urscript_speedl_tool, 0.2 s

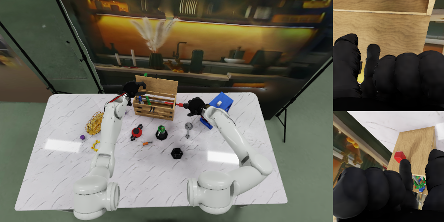R 145 1126 645, -47 88 -6, 31 11 -95, 34, tips -5 -123 194, 0 -179 195, 10 -130 121, 20 -128 110, 29 -125 98. L -130 1053 753, 75 65 12, -8 -9 99, 21, tips -39 140 182, -36 180 182, -16 137 116, -2 136 108, 9 134 100. Camera 1298, 0 87 50, 100 0 0

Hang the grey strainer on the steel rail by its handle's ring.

speedl(in_tool([-0.020, 0.071, 0.022, -0.39, 0.39, -0.92]), a=5) # right
rq_move(165) # right
set_thumb([0.000, 0.000, 0.000]) # right
set_index([0.000, 0.000, 0.000]) # right
set_middle([0.000, 0.000, 0.000]) # right
set_ring([0.000, 0.000, 0.000]) # right
set_little([0.000, 0.000, 0.000]) # right
speedl(in_tool([0.000, 0.000, 0.000, 0.00, 0.00, 0.00]), a=5) # left
rq_move(194) # left
set_thumb([0.000, 0.000, 0.000]) # left
set_index([0.000, 0.000, 0.000]) # left
set_middle([0.000, 0.000, 0.000]) # left
set_ring([0.000, 0.000, 0.000]) # left
set_little([0.000, 0.000, 0.000]) # left
